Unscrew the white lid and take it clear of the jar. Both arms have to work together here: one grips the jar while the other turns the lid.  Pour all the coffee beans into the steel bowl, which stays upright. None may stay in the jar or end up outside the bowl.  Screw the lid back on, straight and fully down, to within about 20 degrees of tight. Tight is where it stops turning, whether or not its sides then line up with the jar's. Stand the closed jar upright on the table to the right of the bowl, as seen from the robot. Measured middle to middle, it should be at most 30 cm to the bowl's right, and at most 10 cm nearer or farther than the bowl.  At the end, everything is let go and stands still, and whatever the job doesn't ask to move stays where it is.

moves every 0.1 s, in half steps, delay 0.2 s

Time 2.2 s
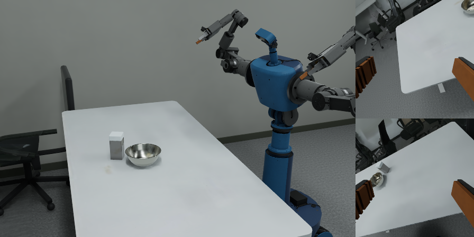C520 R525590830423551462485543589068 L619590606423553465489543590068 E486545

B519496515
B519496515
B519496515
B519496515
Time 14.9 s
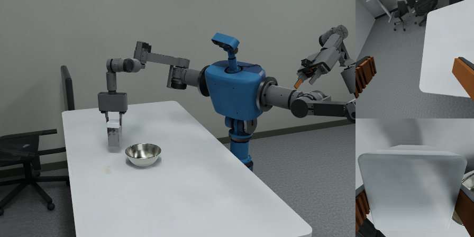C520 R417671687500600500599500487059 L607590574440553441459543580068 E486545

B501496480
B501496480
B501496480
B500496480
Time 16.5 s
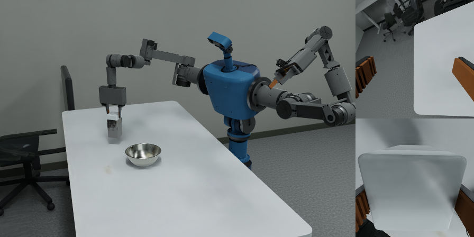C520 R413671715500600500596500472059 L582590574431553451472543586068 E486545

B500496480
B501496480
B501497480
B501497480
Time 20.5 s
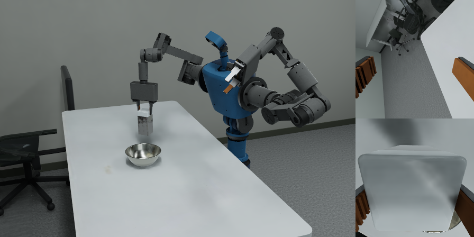C520 R454663704501600500593499464059 L536590566434552445507577564068 E486545

L357550506440534460500
L349566526441540459500
L345584548439546458500
L346602575439552458500
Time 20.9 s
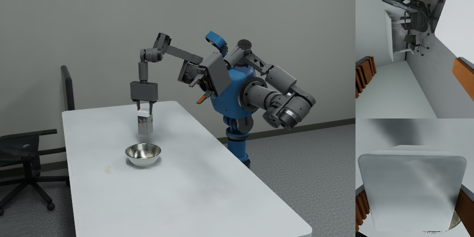C520 R454663704501600500593499464059 L507598565435545438541589522068 E486545

L353616602440558460500
L364630628442562463500
L383638652447566468500
L403642676451570474500
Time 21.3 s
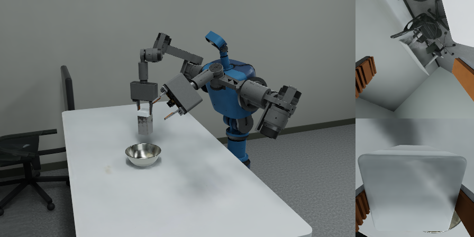C520 R454663704501600500593499464059 L472623586423539449562564455068 E486545

L427638694454570479500
L455628705458568486500
L479614710465566492500
L500596710469562498500
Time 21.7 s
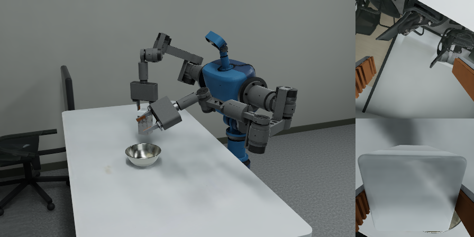C520 R454663704501600500593499464059 L457648620412539475540534415068 E486545

L518574702474558503500
L533556688479554507500
L540538667485546508500
L543522645489538509500
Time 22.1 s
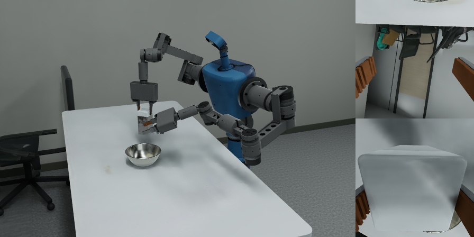C520 R454663704501600500593499464059 L457667663408537507497512401068 E486545

L541510621491532510500
L534502595493526510500
L525498567496518507500
L516498538499510504500
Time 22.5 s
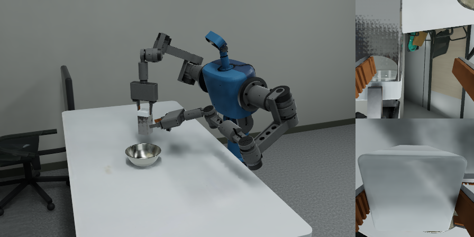C520 R454663704501600500593499464059 L466671691410533529470502405068 E486545

L506500514
hold
hold
hold
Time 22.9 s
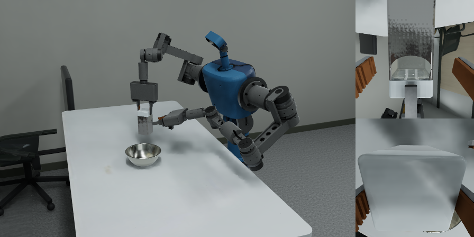C520 R454663704501600500593499464059 L468671698411531534464500407068 E486545

hold
L493504504501500502500
L485508508501500504500
L480508511501500504500
L480508511503500505500
L482508512502500507500
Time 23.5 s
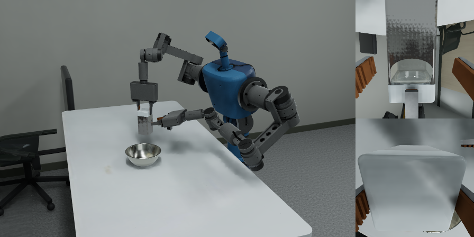C520 R454663704501600500593499464059 L466672699411529534464499407068 E486545

L483506510
L488504507501500502500
L490504506
L488504505
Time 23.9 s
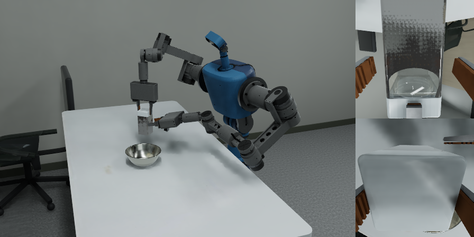C520 R454663704501600500593499464059 L462673701410525535464499407068 E486545

L486504504
L488502505
L490502506
L490502506
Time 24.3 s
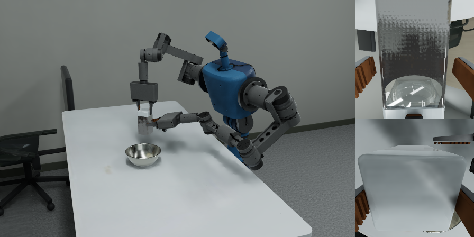C520 R454663704501600500593499464059 L460674702410525535464499407068 E486545

L491502504
L491502502
L493502502
L493502502
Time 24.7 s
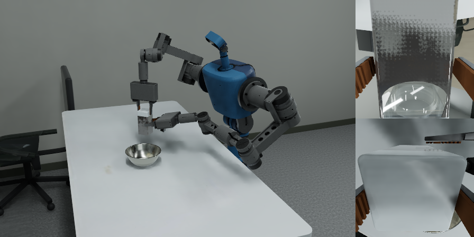C520 R454663704501600500593499464059 L458675703410525535464499407068 E486545

L495502503
L497502503
L495500503
L495500503
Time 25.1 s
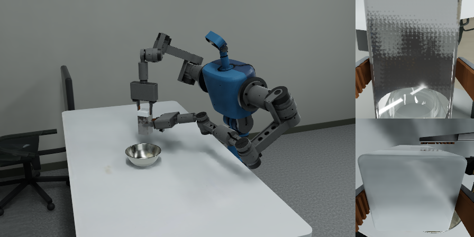C520 R454663704501600500593499464059 L457675704410525535464499407068 E486545

L496502501
L496502501
L496502501
L497500503
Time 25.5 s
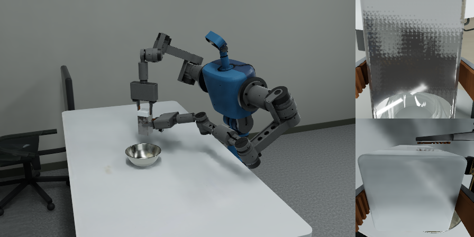C520 R454663704501600500593499464059 L456675704410525535464499407068 E486545

L495500503
L495502503
L496502501
L496500501
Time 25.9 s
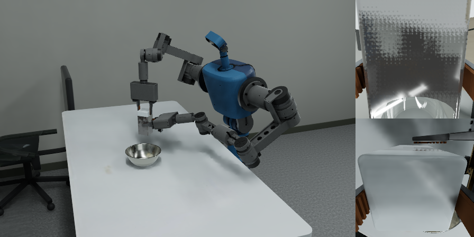C520 R454663704501600500593499464059 L455675705410525535464499407068 E486545

L498500501
L499500502500500500460
L500500500500500500460
L500500500500500500460
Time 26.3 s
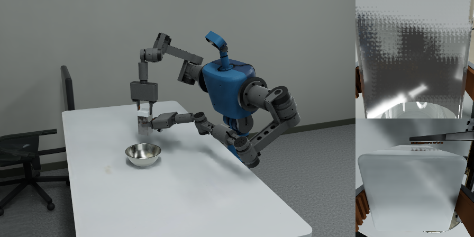C520 R454663704501600500593499464059 L454676705410524535464499407064 E486545

L500502500500500500460
L500502500500500500460
hold
hold
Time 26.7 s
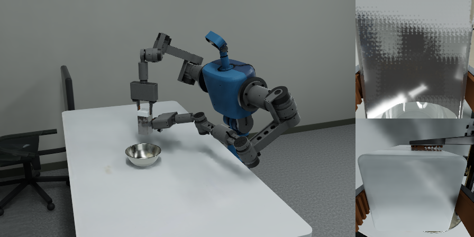C520 R454663704501600500593499464059 L454676705410524535464499407060 E486545

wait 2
R500500500500476500490
R500498500500452500490
R500498500500424500490
R500498500500402500490
R501498498501398498490
R500498500501396498490
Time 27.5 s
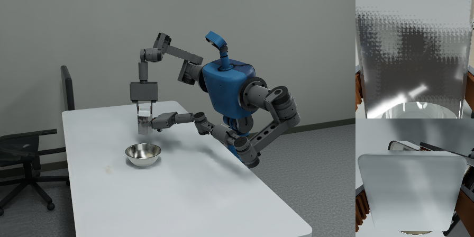C520 R454662704501600500600499509059 L454675705409524535464499407060 E486545

R500498500500406500490
R500498500500414500490
R500496500500442500490
R500494500500468500490
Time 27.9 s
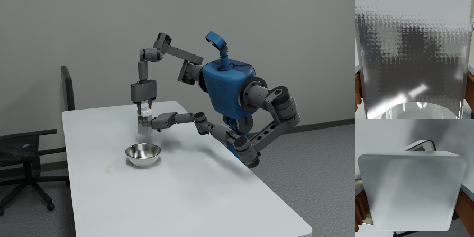C520 R454662704501600500566499575059 L454676705409524535464499407060 E486545

R500480500500484500490
R500466500
R514456502
R527450501
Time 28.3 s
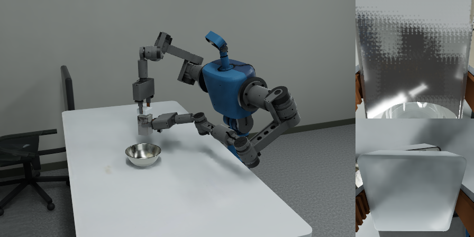C520 R454659704501600500547499588059 L454676705410525535464499407060 E486545

R535450500
R542452499
R525472501
R506492500
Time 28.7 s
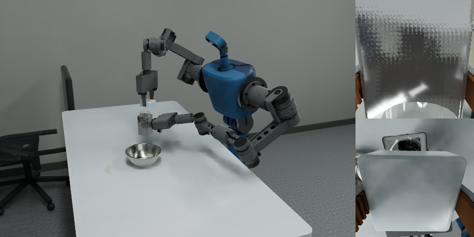C520 R460649704501600500547499588059 L454676705410525535464499407060 E486545

hold
hold
L499500498502500499490
L500500492510496494490
L505502483519494491490
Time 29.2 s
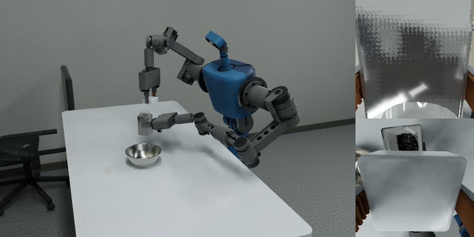C520 R462646704501600500547500588059 L454676705410525535464500407060 E486545

L508504473529490487490
L508506465535486485490
L508506463540486482490
L510506457543484481490
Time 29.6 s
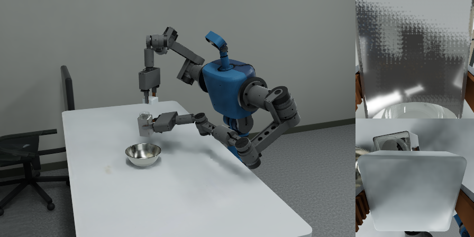C520 R462646704501600500547500588059 L455677701410526534470519406060 E486545

L513504454545482479490
L515504454548482478490
L514504456547482480490
L516504459545482481490
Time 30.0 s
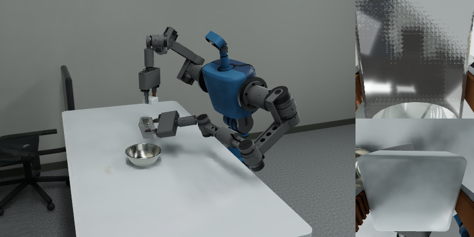C520 R462646704501600500547500588059 L458677692409528532487553416060 E486545

L517504463542484483490
L514502466537486485490
L512502472530488488490
L510502480522490489490
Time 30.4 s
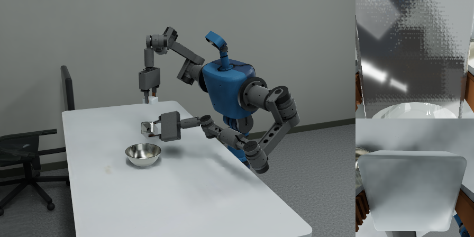C520 R462646704501600500547500588059 L461678683409530529507580441060 E486545

L506500487512494493490
L502500494
hold
hold
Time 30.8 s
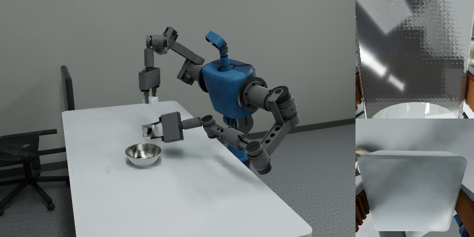C520 R462646704501600500547500588059 L463678681409531528514585449060 E486545

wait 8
L497500503515496498490
L494500507532492497490
L492500506534490497490
L495500505532490497490
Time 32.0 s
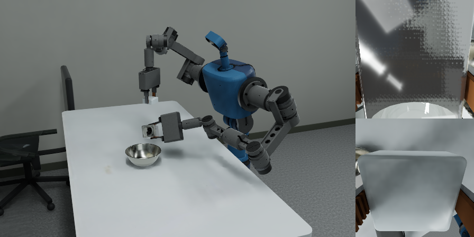C520 R462646704501600500547500588059 L462678681409530529516589458060 E486545

L495500505535490495490
L493500502535492495490
L494500500535492495490
L494498498535492495490
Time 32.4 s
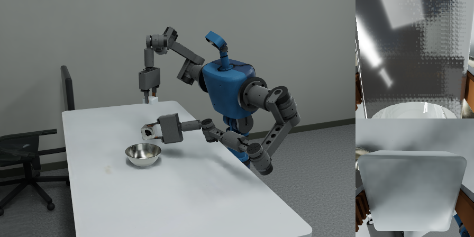C520 R462646704501600500547500588059 L461678682408525529521596485060 E486545

L492498498533492495490
L493500496535492495490
L493500494535492495490
L494502492535494495490
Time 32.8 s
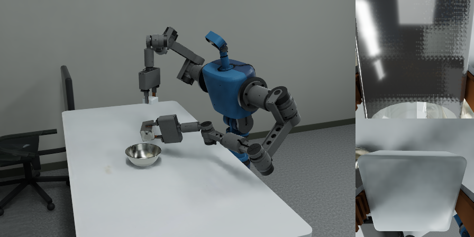C520 R462646704501600500547500588059 L459677681407521529525596512060 E486545

L493502488535494495490
L492504483533494495490
L492504483535494495490
L493504481535494495490
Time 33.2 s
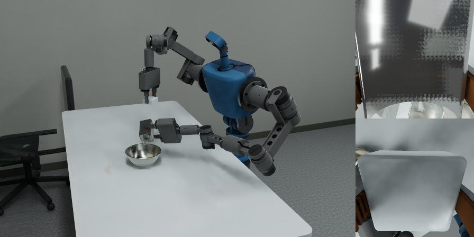C520 R462646704501600500547500588059 L458678679406516530528588539060 E486545

L491504479533494495490
L491506479535496495490
L491508479535496495490
L492508477533496495490
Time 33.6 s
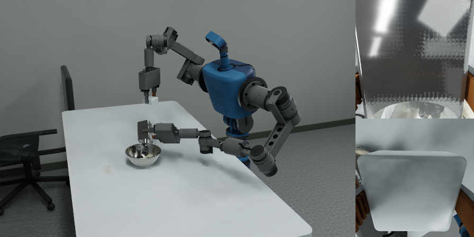C520 R462646704501600500547500588059 L456678675405512530529572563060 E486545

L492508475535496495490
L493508473535496495490
L493506473533498495490
L493506473535498495490
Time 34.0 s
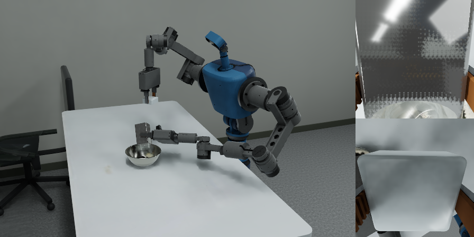C520 R462646704501600500547500588059 L454680671405507530529550581060 E486545

L493504473532498497490
L495504474532498497490
L497502482518498497490
L497502482518500497490
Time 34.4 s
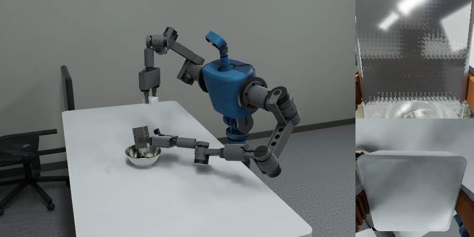C520 R462646704501600500547500588059 L453681665405503530530525592060 E486545

L494504478530500496490
L496502484517500499490
L500480500495500503490
L502462509486500506490
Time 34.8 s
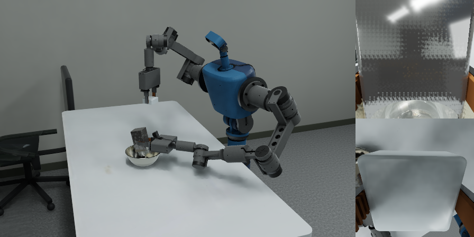C520 R462646704501600500547500588059 L452682661405501530530508595060 E486545

L505446518477500508490
L509436525468500510490
L506460516443500519490
L501488504415500528490
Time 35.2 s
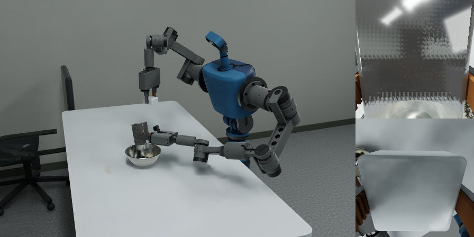C520 R462646704501600500547500588059 L453673664405500530529524593060 E486545

L500500500405500529490
L500500500402500531490
L500500500404502531490
L501500498404502531490
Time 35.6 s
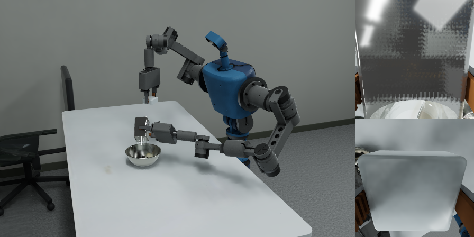C520 R462646704501600500547500588059 L453670665405500530518580558060 E486545

L499500498402500531490
L498500499402500533490
L500498500404500531490
L500500500402500531490
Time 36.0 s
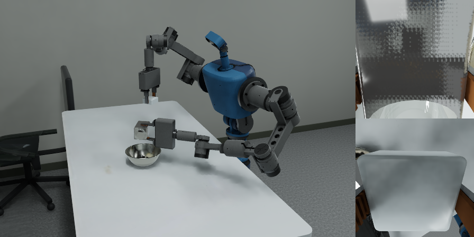C520 R462646704501600500547500588059 L453670665405501531496599486060 E486545

L500500500404502531490
L500500500407502530490
L500500500418500527490
L500500500429500524490
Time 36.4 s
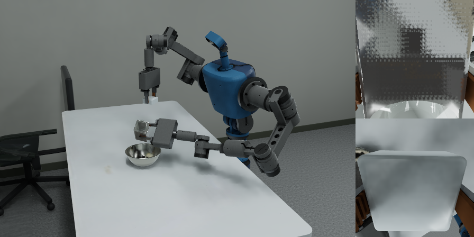C520 R462646704501600500547500588059 L453670665405501531475559423060 E486545

L500500500461500512490
L501500498493500502490
hold
hold
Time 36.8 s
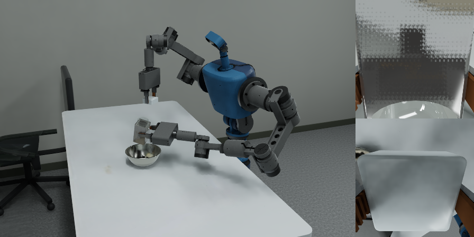C520 R462646704501600500547500588059 L453670665405501531470521407060 E486545

hold
hold
L499498504
L494498513498500499490
L487498525496498499490
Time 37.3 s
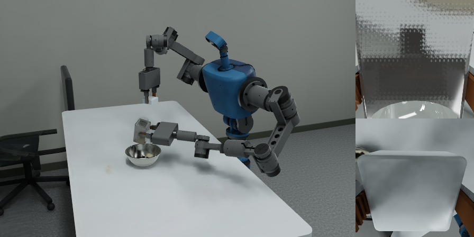C520 R462646704501600500547500588059 L453670665405501531470521407060 E486545

L482500541494498498490
L482502555492500498490
L484502566491502495490
L483506574490502493490
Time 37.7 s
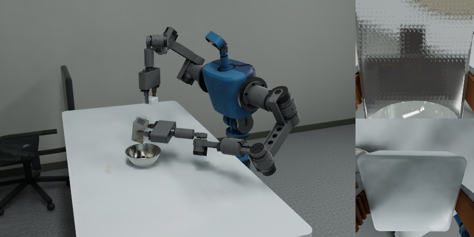C520 R462646704501600500547500588059 L450670671405503530471517406060 E486545

L488510582490502491490
L494514588488504490490
L502514590486506490490
L507516587486508490490
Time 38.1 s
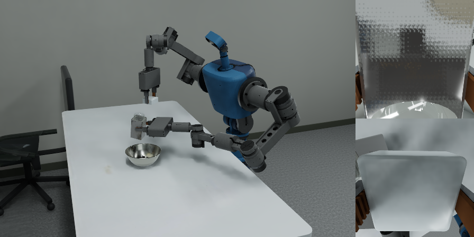C520 R462646704501600500547500588059 L447672687405511530471510405060 E486545

L510514582488510490490
L512512570490510491490
L512508553491506493490
L507504533495504496490
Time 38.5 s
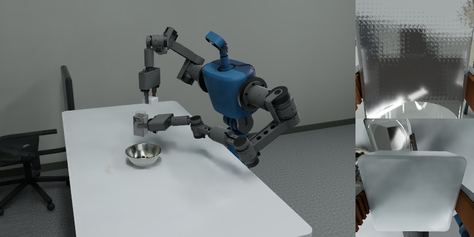C520 R462646704501600500547500588059 L449676704408521534465502406060 E486545

L503502513
hold
hold
hold
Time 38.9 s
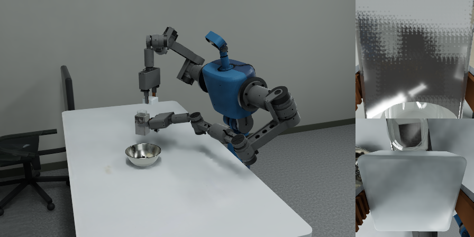C520 R462646704501600500547500588059 L450677709410525535464500407060 E486545

hold
R475518508
R431550522
R424558528500502500490
R460532518
R491508504
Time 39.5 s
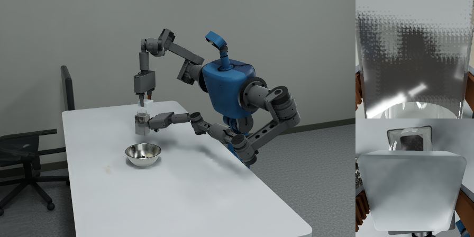C520 R454652707501600500547500588059 L450677709410525535464500407060 E486545

hold
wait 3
R500508500
R499518502498502499490
R499518502
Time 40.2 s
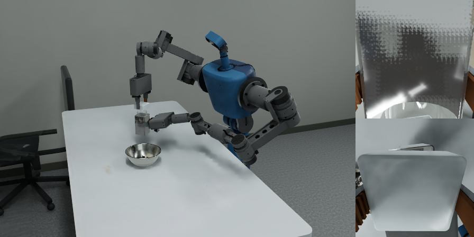C520 R450655709501600500548500588059 L450677709410525535464500407060 E486545

R498518501
R500520500
R500518500
R500516500
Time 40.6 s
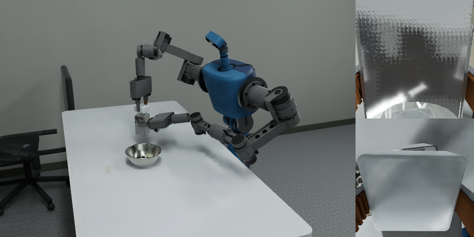C520 R450659709501600499548500588059 L450677709410525535463500407060 E486545

R500516500
R500514500
R500510500
R500510500
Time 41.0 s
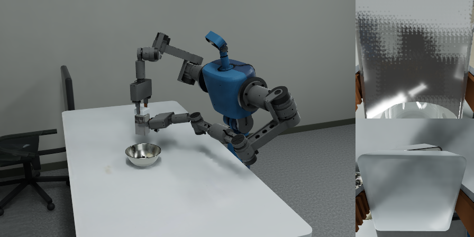C520 R450662709501600499548500588059 L450677709410525535463499407060 E486545

R500508500
R500504500
R499504502500514500490
R500504500500528500490
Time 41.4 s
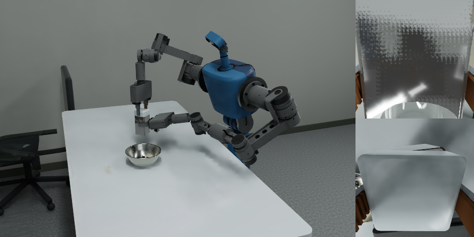C520 R450664709501600499548500588059 L450677709410525535463499407060 E486545

R500504500500538500490
R500502500500544500490
R500502500500570500490
R500502500500596500490
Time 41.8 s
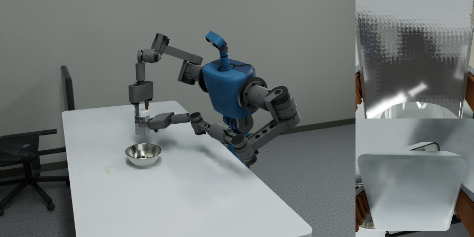C520 R450665708500600499570501571059 L450678709410525535463499407060 E486545

R502502501500602500490
R502500501500602500490
R499500502500588500490
R499500502500572500490
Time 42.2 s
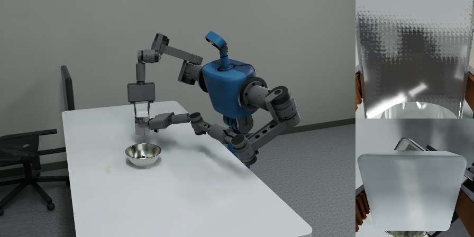C520 R450665708500600498599501512059 L450678709410525535464499407060 E486545

R500500500501554498490
R500500500501544498490
R499500502502540501490
R500500500500500500490
